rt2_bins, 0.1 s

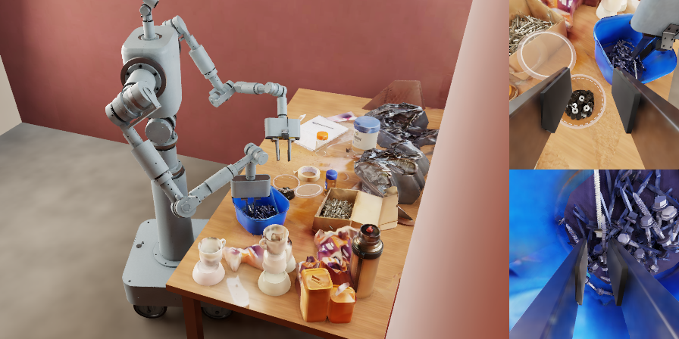R 356 -246 53, 0 0 -100, 100 9 0, 20. L 495 -51 197, 3 -71 -71, -98 -17 13, 42. Base. Camera 405 -1745 1294, -2 83 -56, 100 2 0

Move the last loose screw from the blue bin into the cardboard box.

0 128 128 128 128 128 132 197 128 128 128 128 128 128 133 128 128 128
